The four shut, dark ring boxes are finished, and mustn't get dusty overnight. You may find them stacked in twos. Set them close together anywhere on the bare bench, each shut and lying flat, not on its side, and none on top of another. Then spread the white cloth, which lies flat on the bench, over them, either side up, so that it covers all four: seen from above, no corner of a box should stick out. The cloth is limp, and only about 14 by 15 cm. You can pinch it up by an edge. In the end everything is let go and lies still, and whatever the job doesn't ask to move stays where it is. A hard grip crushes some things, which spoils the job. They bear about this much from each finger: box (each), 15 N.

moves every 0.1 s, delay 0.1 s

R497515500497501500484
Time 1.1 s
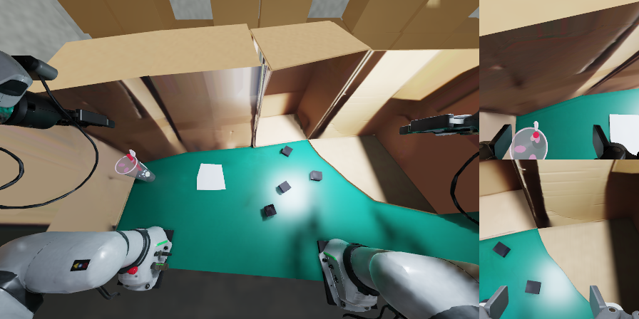C563 R620579312503588547600501493090e594537163 L389582325504588547600498494089e393539175

R494529500493501501484
R489552501488503501486
R485569503485504502500
R483579505483505502500
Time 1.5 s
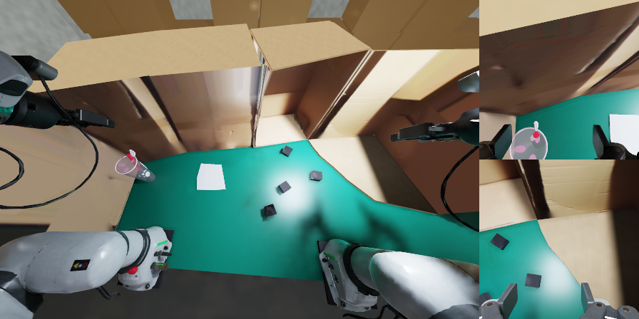C563 R618588310502591541600501493074e594535166 L389582325504588547600498494089e393539175

R481584507482505503500
R480585507481505503500
R478585508481505504500
R478584508481506504500
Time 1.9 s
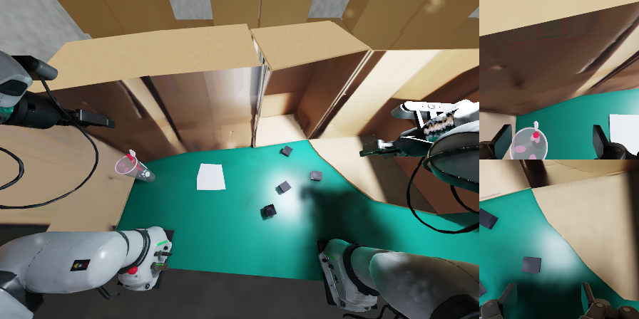C563 R614613310503597523599500489074e595525179 L389582325504588547600498494089e393539175

R477585508481506504500
R475585508480506504500
R472584509480506504500
R467576512481505503500
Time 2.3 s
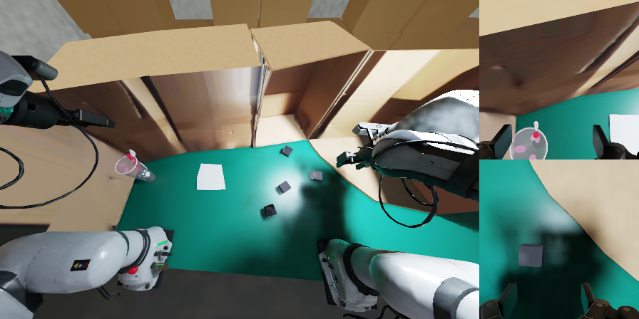C563 R608638310500600504599500484074e597514203 L389582325504588547600498494089e393539175

R463570515482505503500
R466553515485505503500
R471539514489504503500
R482521513494504502500
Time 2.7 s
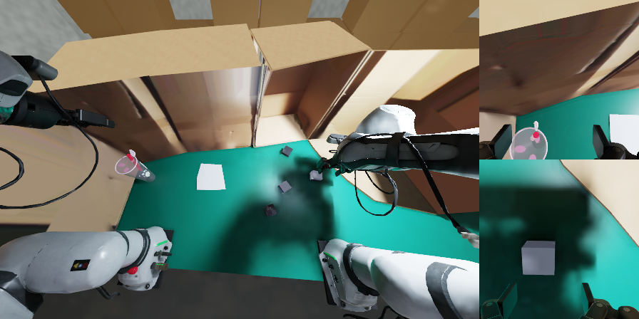C563 R600658310498599487598499482074e600511231 L389582325504588547600498494089e393539175

R489508511498503501500
R493500508
R494496506
R494496504
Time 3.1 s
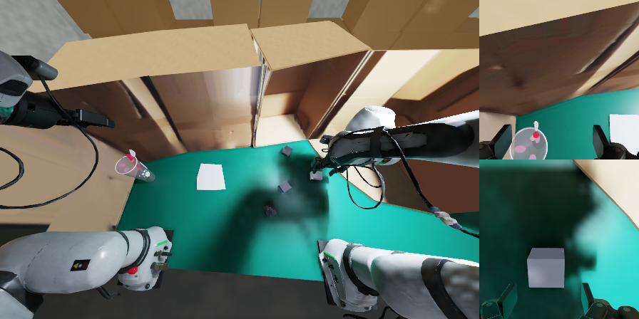C563 R598663312497598482598499481074e600512241 L389582325504588547600498494089e393539175

R494496504
R495496503
R496497502
R498498500
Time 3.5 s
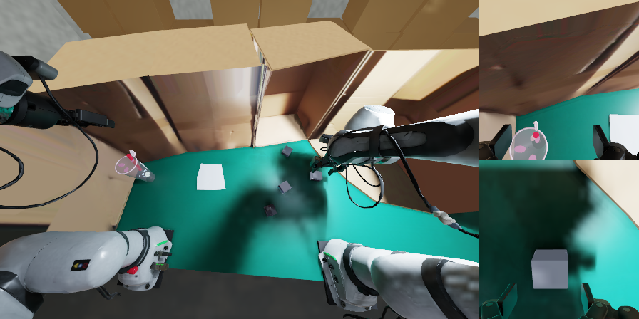C563 R597662313497598483598499479074e600512241 L389582325504588547600498494089e393539175

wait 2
R501499499
R501499499
R501499499
R501499499
R501499498
R501500498
R501500498
R501500498
R501507498
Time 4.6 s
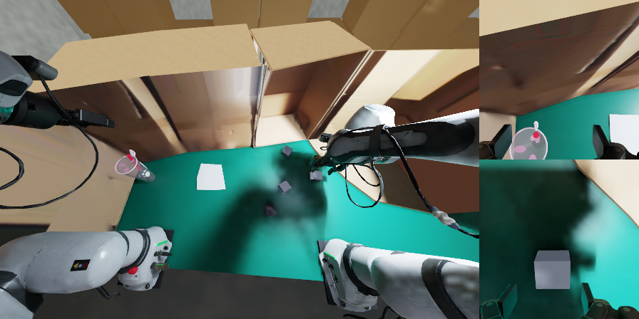C563 R596662314497599484598500479074e600512241 L389582325504588547600498494089e393539175

R501513498
R501521499
R501529501
R501531502
R501532503
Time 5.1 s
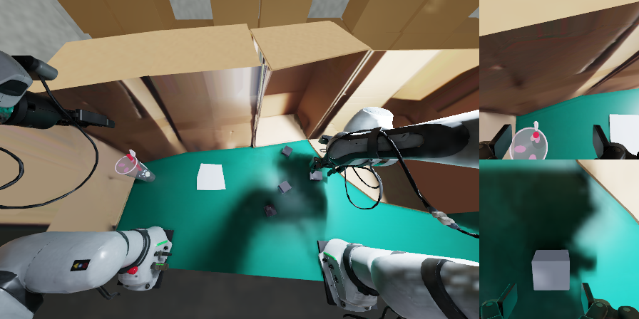C563 R596664313497599484598500479074e600512242 L389582325504588547600498494089e393539175

R501525503
R501518504
R501512505500500500473
R502509506500500500473
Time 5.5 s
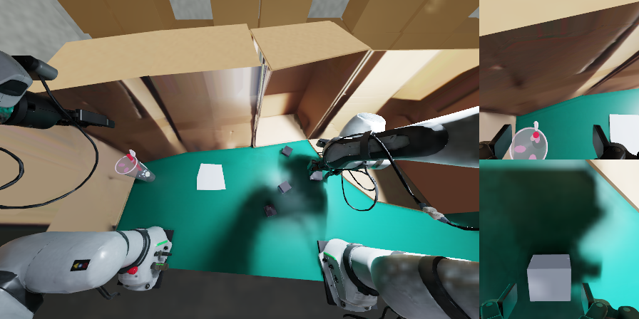C563 R596669312496598483598500478074e600514248 L389582325504588547600498494089e393539175

R502508506500500500474
R502507505500500500491
R502507505
R502505504
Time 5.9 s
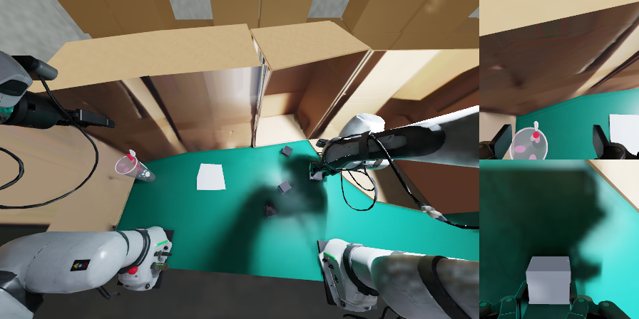C563 R596670313496598483598500478047e601514249 L389582325504588547600498494089e393539175

R501504504
R501504503
R501503503
R501502503
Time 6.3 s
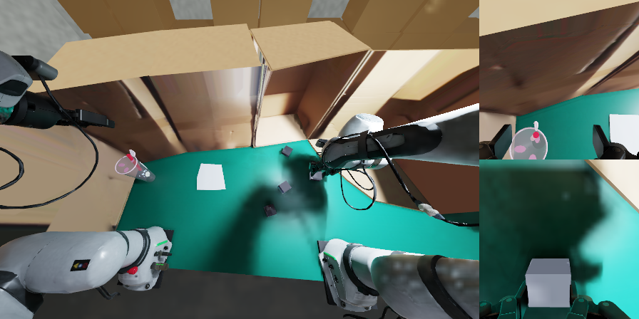C563 R596671313496598483598500478047e601514250 L389582325504588547600498494089e393539175

R501502502
R501490502
R501479502
R498463499501498500500
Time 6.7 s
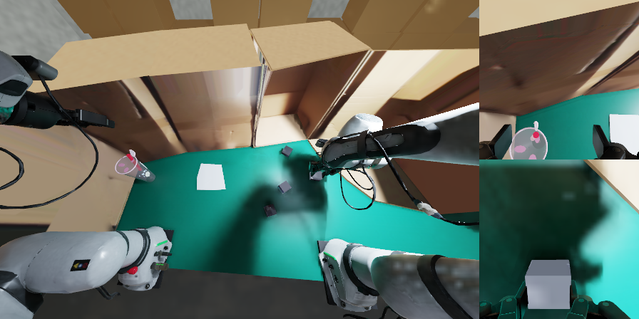C563 R596671314496598483598500478047e601514250 L389582325504588547600498494089e393539175

R495449493
R479448473499487500500
R463451456500476500500
R446465439500466500500
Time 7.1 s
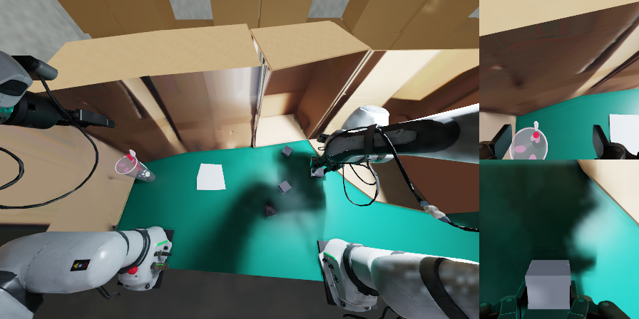C563 R595664315496598483598500480047e600513245 L389582325504588547600498494089e393539175

R438477426500461500500
R437486419500460500500
R440491419500461500500
R453500432500466500500
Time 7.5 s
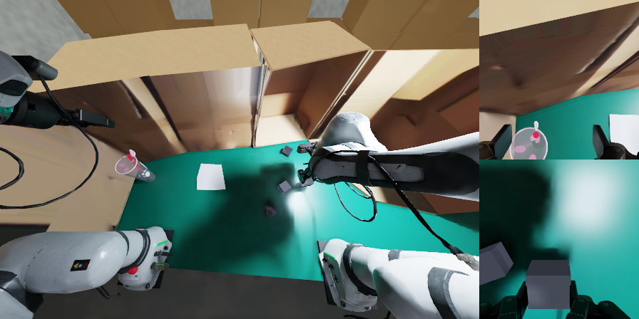C563 R573658299504598482598500520047e596511229 L389582325504588547600498494089e393539175

R465508444501470500500
R482520466501480501500
R494531482500488501500
R499530495499494501500
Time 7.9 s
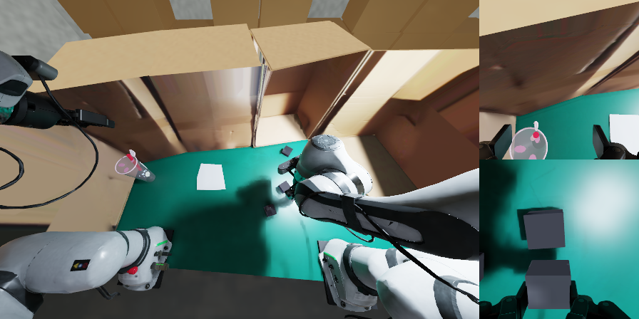C563 R560662286509599486589499546047e594511224 L389582325504588547600498494089e393539175

R499527503498497501500
R502517504498497500500
R503508504498498499500
R504500502
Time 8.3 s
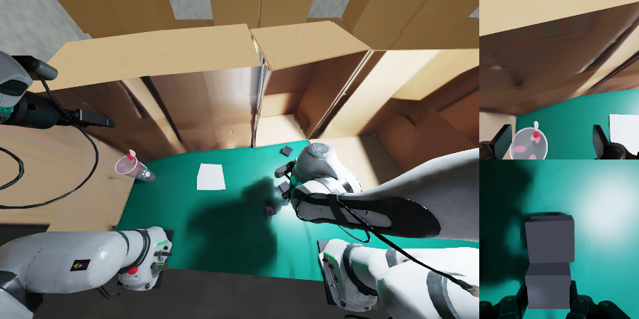C563 R558670286507599485588501548047e591511233 L389582325504588547600498494089e393539175

R505496500
R506495499500497498500
R507495498500497498500
R507495497
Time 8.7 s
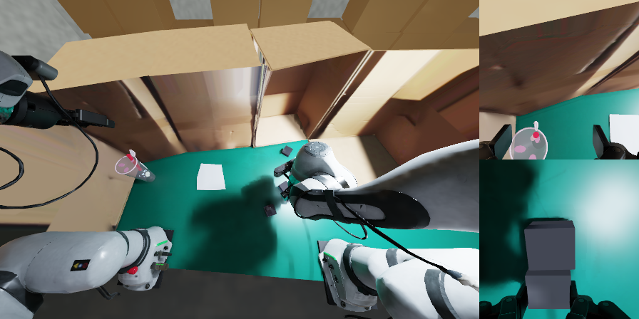C563 R558671287507599485588501548047e591512236 L389582325504588547600498494089e393539175

R506495497
R505495497
R504495498
R503496499
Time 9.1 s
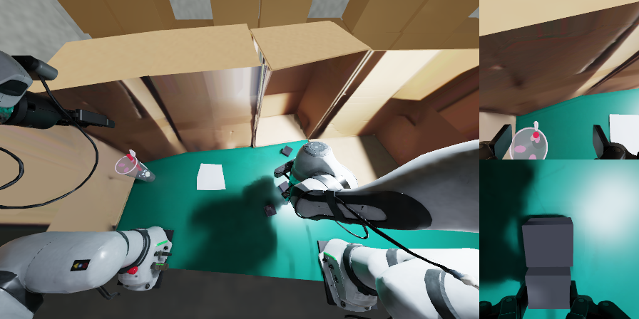C563 R559670287508598484587500549047e591512236 L389582325504588547600498494089e393539175

R502497499
R502499499
R502501498
R501502498
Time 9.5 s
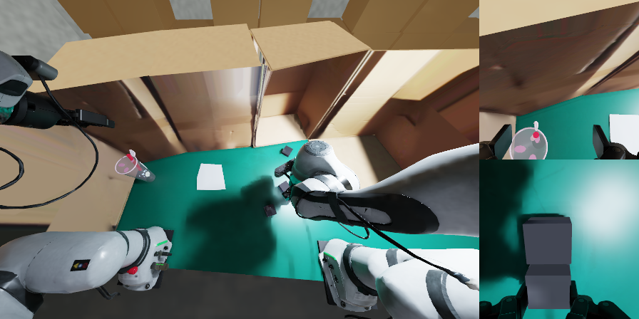C563 R559669287509598485587500550047e591511234 L389582325504588547600498494089e393539175

R500502499
hold
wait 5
R497502505
R495504509
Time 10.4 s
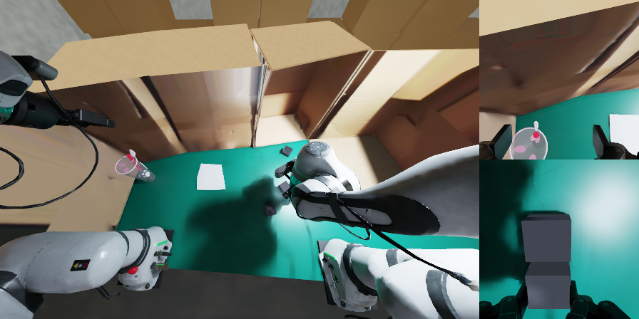C563 R560669286509598485587500550047e591511234 L389582325504588547600498494089e393539175

R495506510
R494509509
R494509507
R494509505
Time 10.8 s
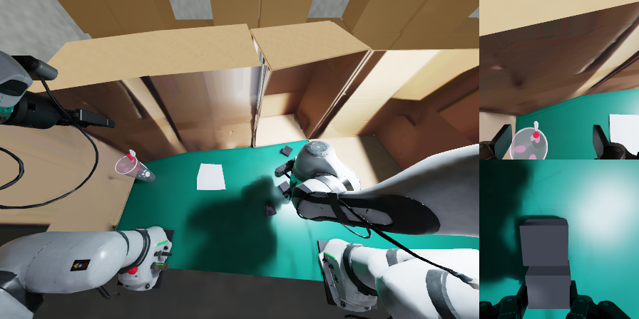C563 R560669288509599487586499551047e591511234 L389582325504588547600498494089e393539175

R494507504
R494506504
R494506504
R495505503
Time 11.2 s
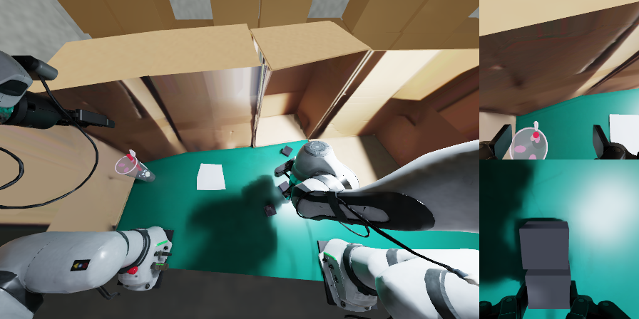C563 R559670288509599486586499551047e591512236 L389582325504588547600498494089e393539175

R496505502
R498503501
hold
hold
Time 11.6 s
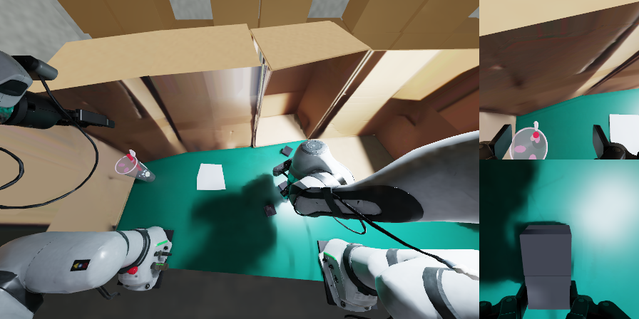C563 R558671289509598485587500550047e590512239 L389582325504588547600498494089e393539175

hold
R500499501500500500527
R500498501500500500527
R500496501500500500525
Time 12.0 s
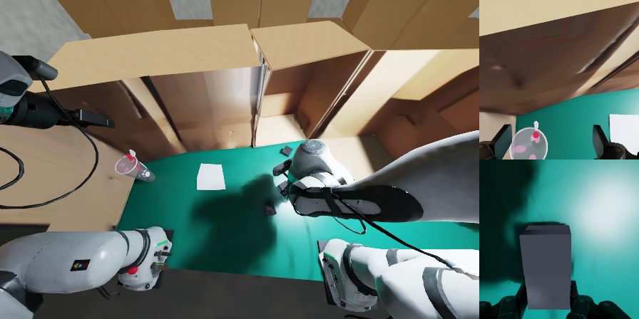C563 R558671289509598485587500550055e590512239 L389582325504588547600498494089e393539175

R501494499500500500512
R502485498
R502477497
R496469492500502500500
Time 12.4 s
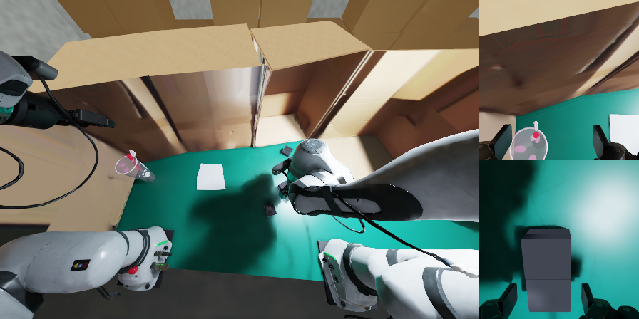C563 R558671290509598485587500549074e590512238 L389582325504588547600498494089e393539175

R490464487500505500500
R469469471501508501500
R450476457501511500500
R438487447501512500500
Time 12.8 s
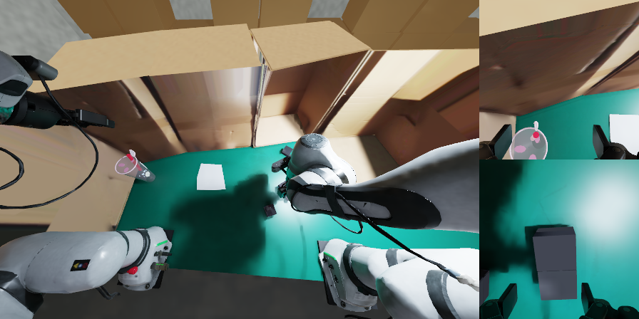C563 R553665289508598484590500544074e591511233 L389582325504588547600498494089e393539175

R435496443500513500500
R449500454499511501500
R462504466499509501500
R478504481498506502500
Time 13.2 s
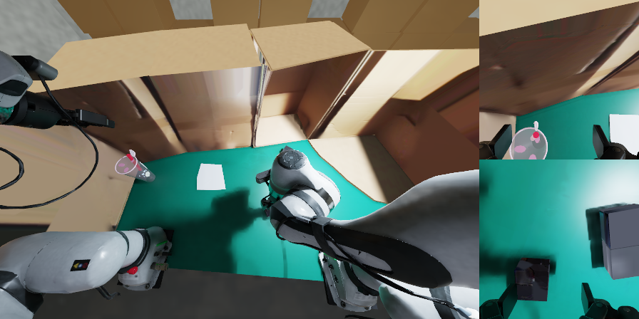C563 R535663275508599486594498534074e588511228 L389582325504588547600498494089e393539175

R488504489498504502500
R494502493497503502500
R496501494498502502500
R497499494
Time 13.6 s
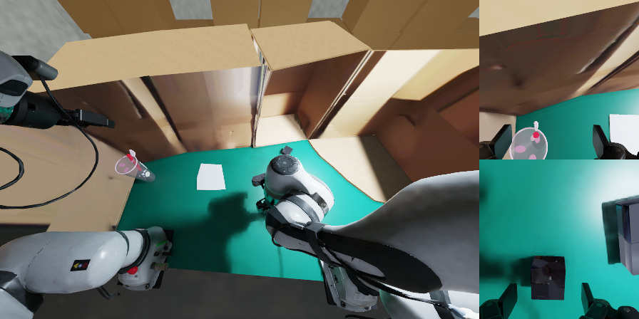C563 R532665272507599485595498532074e587512230 L389582325504588547600498494089e393539175

R497499495
R498499496
R499499496
R500499497
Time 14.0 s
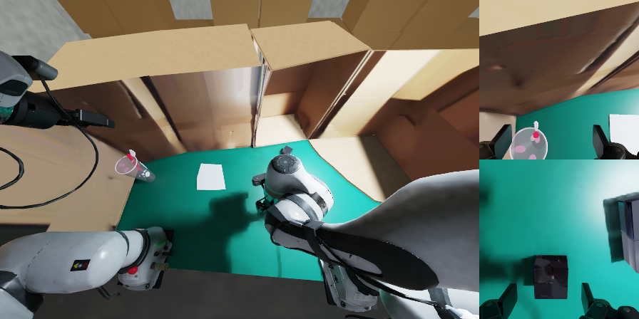C563 R531665272506598483596499529074e587512230 L389582325504588547600498494089e393539175

R500499498
R501499499
R502499500
R502499500
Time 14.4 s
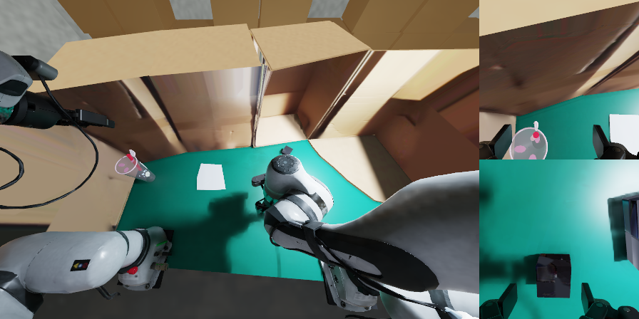C563 R530665271505598483595500530074e587512230 L389582325504588547600498494089e393539175

R502499500
R502499500
R503499500
R503499500
R502499500
R502499500
R502499500
hold
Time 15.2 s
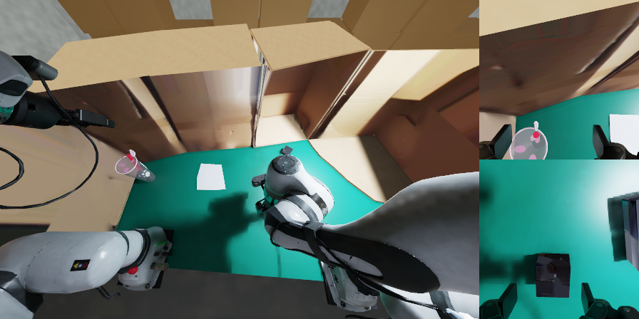C563 R531665271505598483595500530074e587512230 L389582325504588547600498494089e393539175

hold
hold
hold
hold
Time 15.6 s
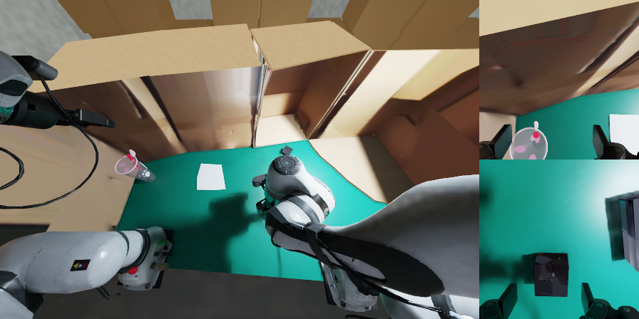C563 R531664271505599484595500530074e587512229 L389582325504588547600498494089e393539175

hold
R500508500500501500500
R500516499500502500500
R501521498
R500525497499504499500
R499521498498504499500
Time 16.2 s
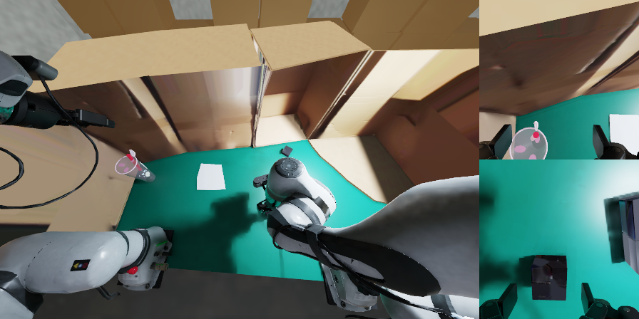C563 R532666271504599485595501530074e587512230 L389582325504588547600498494089e393539175

R498516499498503498500
R498511500498502498469
R498508502499502498469
R497507503499502498471
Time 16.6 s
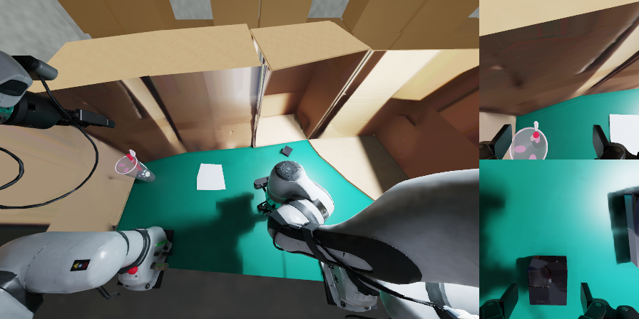C563 R532669270504599484596501529064e585512233 L389582325504588547600498494089e393539175

R497507503499502498488
R497506503
R496505503
R496504502
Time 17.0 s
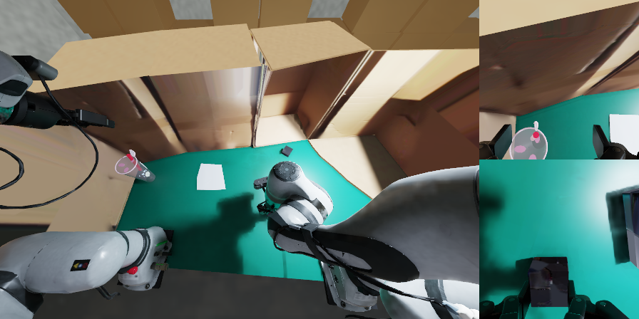C563 R532670270505599485596499528043e585513234 L389582325504588547600498494089e393539175

R497503502
R497502501
R497502501
R497501501
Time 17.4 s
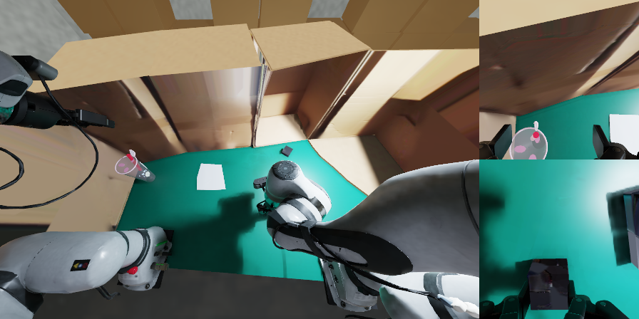C563 R532671271505599484596499527043e584513236 L389582325504588547600498494089e393539175

R497492501
R497483501
R502476504500496501500
R509472507499491500500
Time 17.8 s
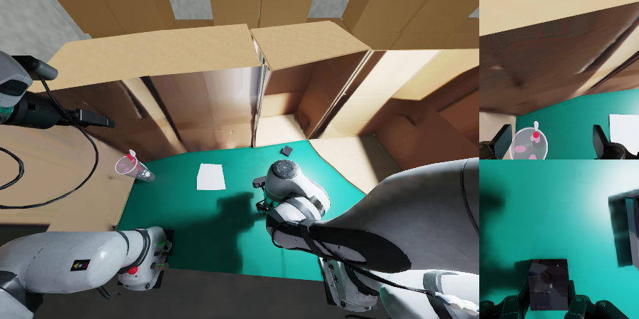C563 R531670271505599484596500527043e585513236 L389582325504588547600498494089e393539175

R522477515500482500500
R531485521500474500500
R535494522501479500500
R536502519500487500500
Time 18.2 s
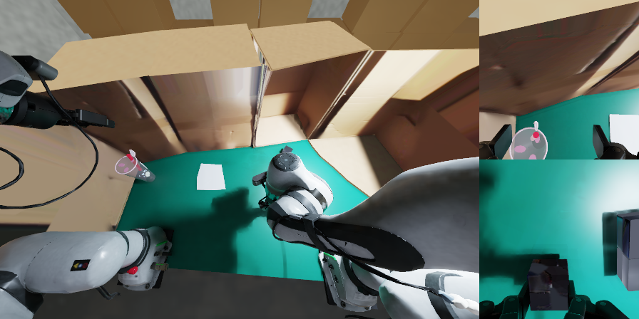C563 R533667275506598484592500539043e586512234 L389582325504588547600498494089e393539175

R532505512500493499500
R528508508500495500500
R519506503500496500500
R512504500500496500500
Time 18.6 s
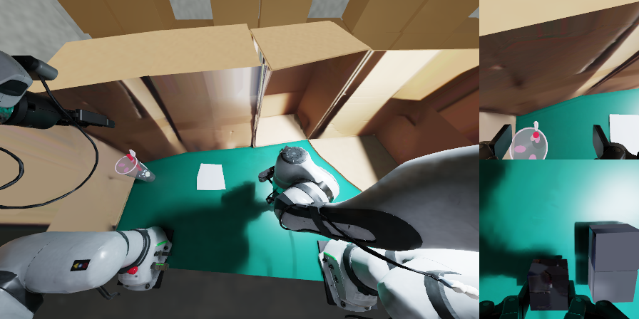C563 R542669281508598484588500547043e587512236 L389582325504588547600498494089e393539175

R508501499500496500500
R506499499501496501500
R506498499501497501500
R506497499501497501500
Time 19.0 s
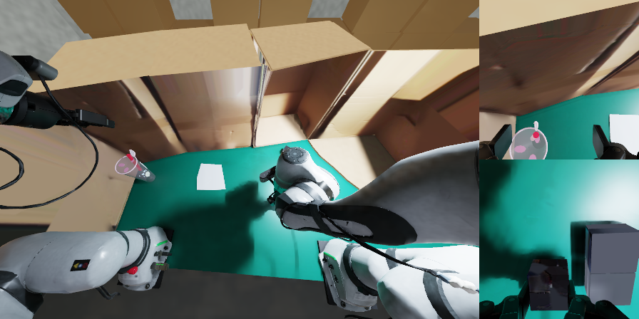C563 R543670281509598484588500547043e587513237 L389582325504588547600498494089e393539175

R506497499
R505497499
R503496499
R502495499
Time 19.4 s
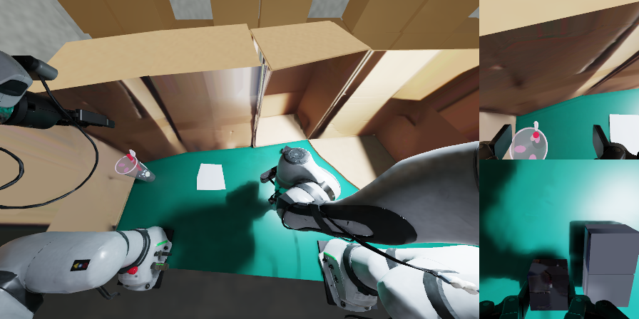C563 R544670281509598484587501550043e587513237 L389582325504588547600498494089e393539175

R501495500
R500496499
R499498498
R498499497
